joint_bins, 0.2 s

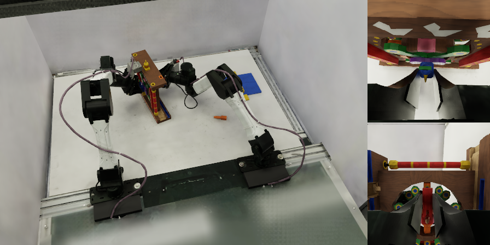R joints 26 146 92 54 -34 90, 515 73 115, 52 86 -1, 0 -1 -100, 17. L joints -6 116 85 -25 54 51, 451 139 117, 24 -83 -49, -96 -27 -1, 22. Camera -595 162 1148, 61 -14 -78, -22 -98 0

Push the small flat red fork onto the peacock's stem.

128 128 126 129 127 128 0 128 128 128 128 128 128 1
